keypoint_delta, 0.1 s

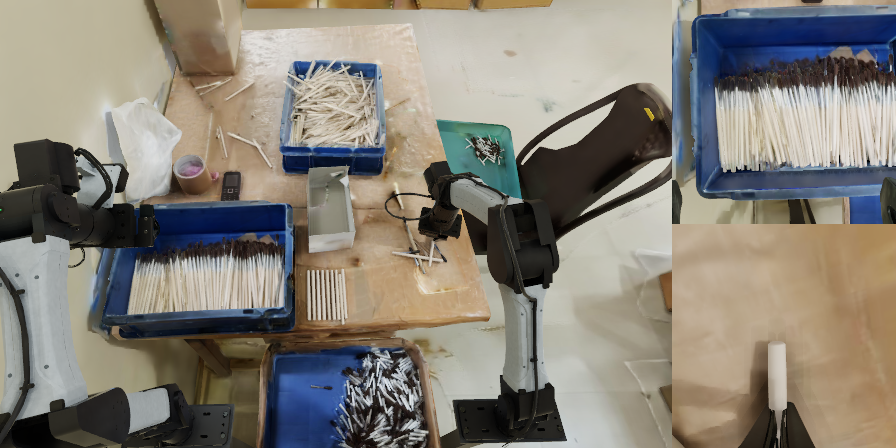R 268 935 569, 3 100 9, 97 0 -25, 5. L -358 596 376, -1 88 48, 100 -1 4, 98. Camera 950, 1 84 55, 100 -1 0

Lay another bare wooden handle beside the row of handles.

R498462499504501498495501500 L500500500505500500496500500
